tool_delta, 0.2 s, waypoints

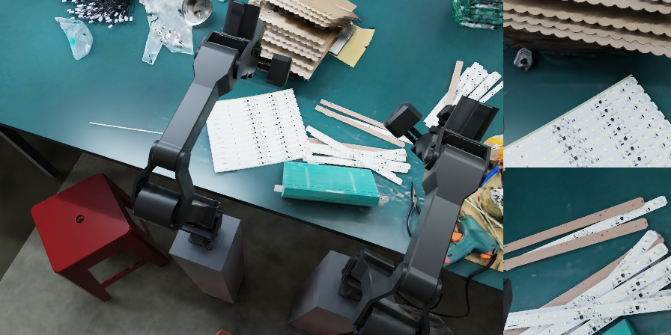R 355 647 394, 19 72 67, 73 35 -58, 86. L 7 617 584, 24 69 68, 94 1 -35, 86. Camera 888, 0 89 45, 100 0 0

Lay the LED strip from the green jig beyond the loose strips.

R404545501502484589500 L500500500500500500500
